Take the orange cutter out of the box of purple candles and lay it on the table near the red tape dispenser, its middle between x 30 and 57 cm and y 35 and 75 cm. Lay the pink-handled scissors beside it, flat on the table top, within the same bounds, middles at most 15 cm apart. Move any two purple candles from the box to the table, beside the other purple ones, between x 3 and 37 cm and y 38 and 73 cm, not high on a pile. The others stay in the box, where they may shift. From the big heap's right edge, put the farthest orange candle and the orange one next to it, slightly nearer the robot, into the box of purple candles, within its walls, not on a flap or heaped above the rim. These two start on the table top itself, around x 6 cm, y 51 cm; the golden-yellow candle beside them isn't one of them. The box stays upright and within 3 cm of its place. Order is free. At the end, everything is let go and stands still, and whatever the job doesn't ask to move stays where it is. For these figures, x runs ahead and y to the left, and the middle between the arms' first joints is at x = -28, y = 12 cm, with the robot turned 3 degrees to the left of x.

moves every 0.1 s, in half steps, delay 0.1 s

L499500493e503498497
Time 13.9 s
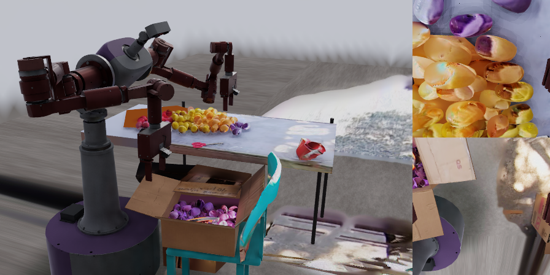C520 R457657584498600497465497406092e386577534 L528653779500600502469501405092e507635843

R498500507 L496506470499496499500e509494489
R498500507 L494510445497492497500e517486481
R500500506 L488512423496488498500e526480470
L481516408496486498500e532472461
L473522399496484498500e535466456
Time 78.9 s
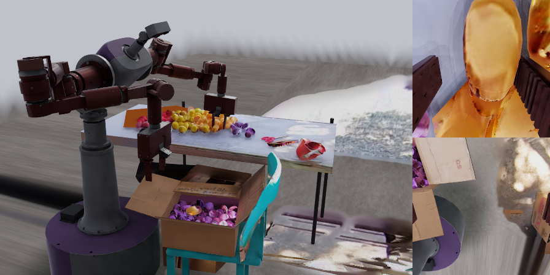C520 R457657584498600497465497406092e386577533 L516678775494600502405493532051e502620860

L500504500e493520498
L500506500e492524497
L497508500
L499506501
hold
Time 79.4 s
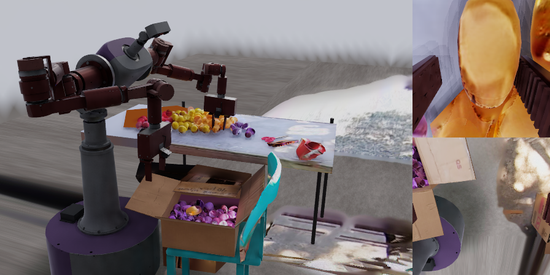C520 R457657584498600497465497406092e386577533 L516680775494600502405493532051e501623859

L500504500
L500506500e492520497
L500506500e492524497
L497504500
hold
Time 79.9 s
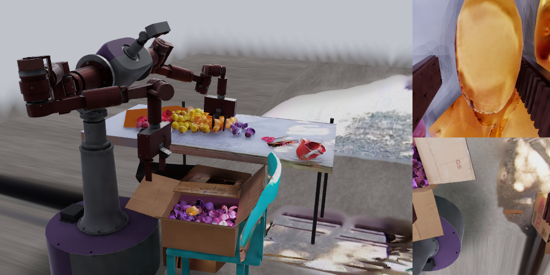C520 R457657584498600497465497406092e386577533 L516681775494600502405494532051e500626859

hold
hold
hold
L500500500500500500460
L500500500500500500460
L500500500500500500462
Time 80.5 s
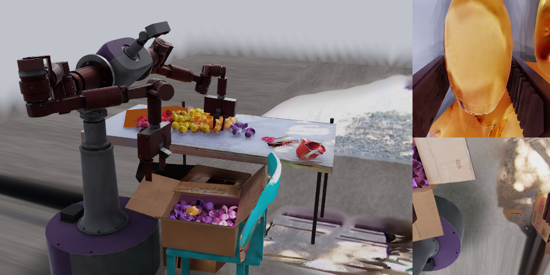C520 R457657584498600497465497406092e386577533 L516681775494600502405493532038e500626859

L500500500500500500462
L500500500500500500462
L500488500
L500476500
L500472500
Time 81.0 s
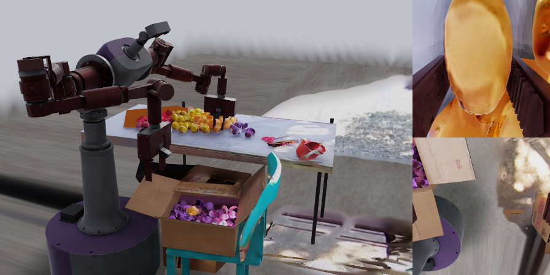C520 R457657584498600497465497406092e386577533 L516680775494600503405493532038e500626859

L501472499
L501478499e502510493
L500478500e500514492
L500474500
L501472499
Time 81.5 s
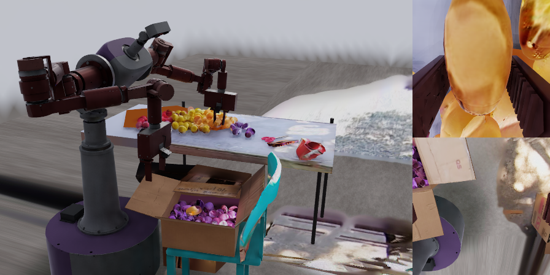C520 R457657584498600497465497406092e386577533 L516673775494600502405494532038e501626857

L501472499
L500478500
L500490500
Le499512496
Le497512497
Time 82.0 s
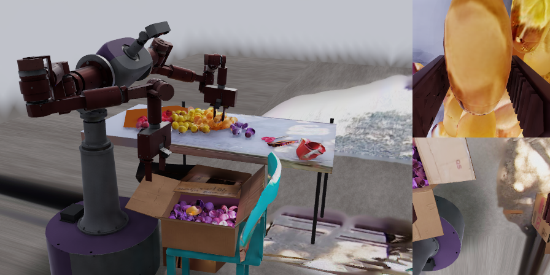C520 R457657584498600497465497406092e386577533 L516668775494600502405494532038e503625856

hold
hold
hold
L502502484499502501490e504504490
L506508445493508504490e522508462
L511514396488514508490e541514425
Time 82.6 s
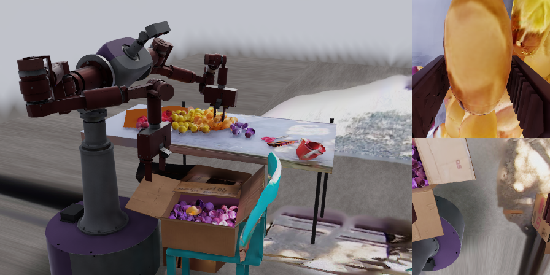C520 R457657584498600497465497406092e386577533 L516668772493600501406493533038e505627851

L508516352488518511490e558514387
L499516316488522511490e563508354
L488512296487526510490e558498335
L474510293490528507490e544488326
L462506301491528503490e530478325
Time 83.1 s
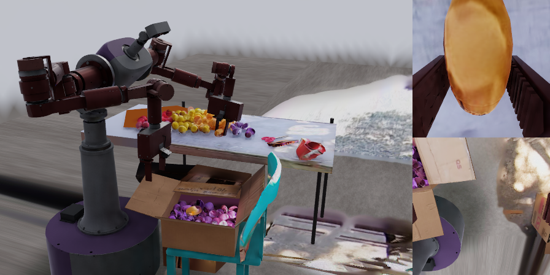C520 R457657584498600497465497406092e386577533 L517672734484598493414489549038e517629823

L455502322494526500490e512472339
L453502349496522498490e501470359
L460500389497516497490e494474395
L473498434499510499490e493484438
L489500474e496492476
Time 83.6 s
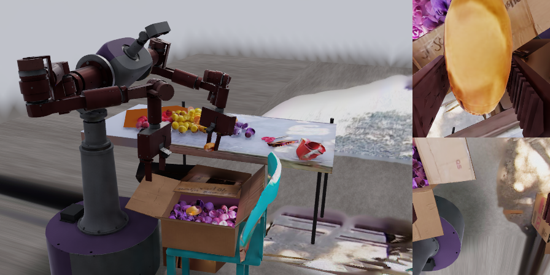C520 R457657584498600497465497406092e386577533 L506674689482598492427492568038e521622784

L497500494
hold
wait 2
L496518484e496504487
L485564440497506497490e480516453
L470620393496514493490e458530413
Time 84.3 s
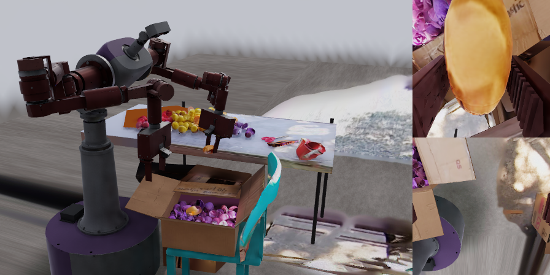C520 R457657584498600497465497406092e386577533 L505677684482598492428493569038e519622777

L455660366496520487490e436538384
L448672356493526479490e415540373
L447658360488532473490e404536379
L451626373487532471490e404528396
L459584399489528474490e414518419
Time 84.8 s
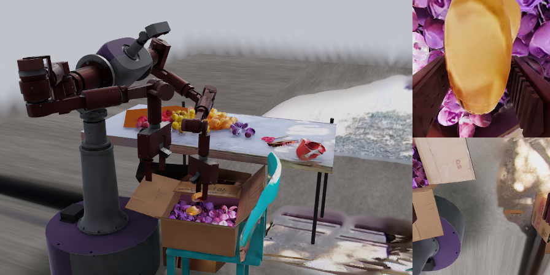C520 R457657584498600497465497406092e386577533 L494718648498599487446510584038e501630750

L471544434492520483490e445510451
L488514476497508494490e479504484
L499502496
hold
hold
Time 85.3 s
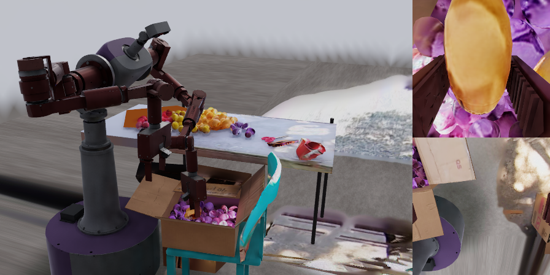C520 R457657584498600497465497406092e386577533 L489727637506598482458519589038e490633739

hold
L500506500e499504501
L500520500e492510500
L500524500e492510500
L497512500e497504500
hold
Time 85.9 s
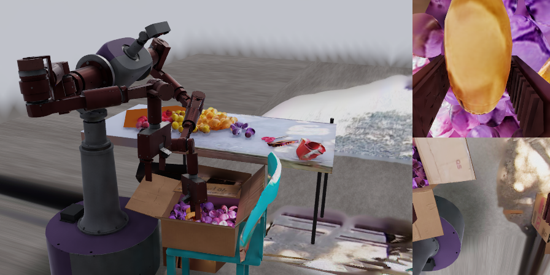C520 R457657584498600497465497406092e386577533 L490730637506598482458519589038e489634739

hold
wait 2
L500500500500500500514
L500500500500500500514
L500500500500500500510
hold
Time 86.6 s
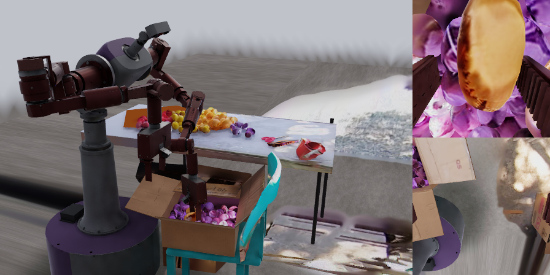C520 R457657584498600497465497406092e386577533 L490730637507598482458519589053e489634739

hold
hold
L500488500
L500476500
L500472500
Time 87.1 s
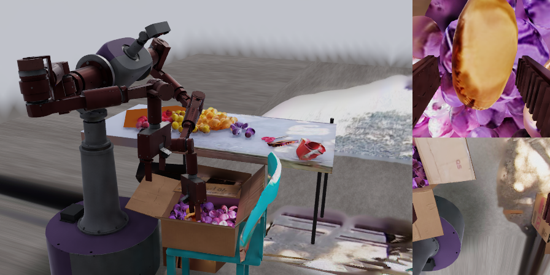C520 R457657584498600497465497406092e386577533 L490730637506598482458519589053e489634739

L503472500
L503472500
L500472500
L500484500
L501496499
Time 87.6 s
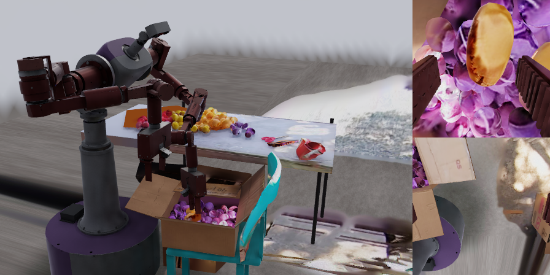C520 R457657584498600497465497406092e386577533 L489722637506598482458519589053e492631740

hold
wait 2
L504472507e517488509
L511408520e548460524
L516360532e566438534
L516380529e552446528
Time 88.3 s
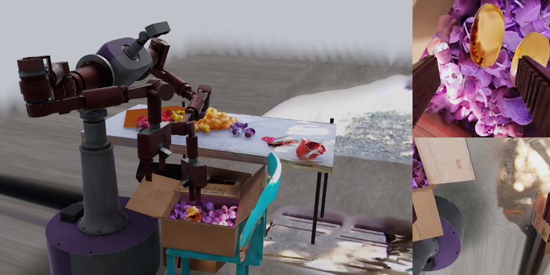C520 R457657584498600497465497406092e386577533 L490709640506598482458518589053e497626742

L511446512e522476512
L504490502
hold
hold
hold
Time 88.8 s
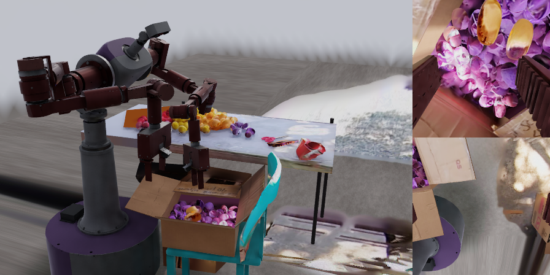C520 R457657584498600497465497406092e386577533 L492697642507598482458519589053e503620745

hold
hold
hold
hold
hold
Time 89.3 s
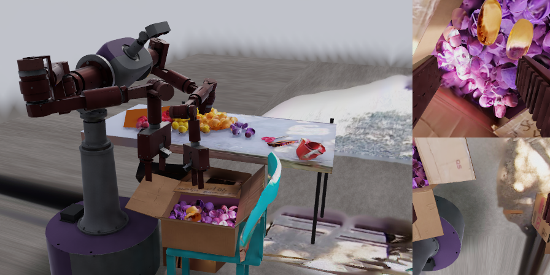C520 R457657584498600497465497406092e386577533 L492697642507598482458519589053e503620745

hold
hold
hold
hold
hold
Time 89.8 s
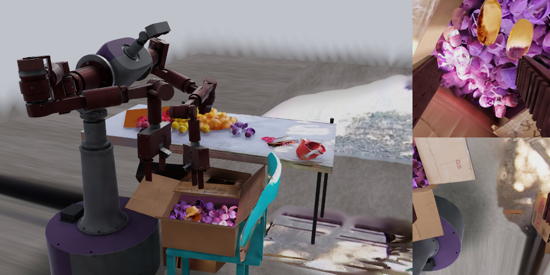C520 R457657584498600497465497406092e386577533 L492697642507598482458519589053e503620745

done
